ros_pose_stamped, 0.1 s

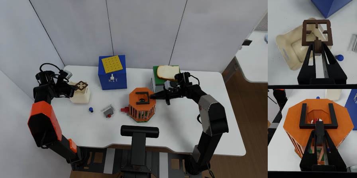R 296 -76 186, -11 96 -27, 99 11 0, 12. L 338 367 175, 63 -35 -69, -47 -88 2, 12. Camera -150 5 933, 55 3 -84, 6 -100 0
right_pose: {position: {x: 0.2961, y: -0.0761, z: 0.1856}, orientation: {x: -0.532, y: -0.592, z: -0.402, w: 0.452}}
right_gripper: {position: 0.0120}
left_pose: {position: {x: 0.3376, y: 0.3665, z: 0.1753}, orientation: {x: 0.893, y: -0.218, z: 0.380, w: 0.102}}
left_gripper: {position: 0.0116}

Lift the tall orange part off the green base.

right_pose: {position: {x: 0.2959, y: -0.0758, z: 0.1856}, orientation: {x: -0.531, y: -0.593, z: -0.402, w: 0.452}}
right_gripper: {position: 0.0000}
left_pose: {position: {x: 0.3414, y: 0.3803, z: 0.1632}, orientation: {x: 0.902, y: -0.195, z: 0.374, w: 0.090}}
left_gripper: {position: 0.0000}
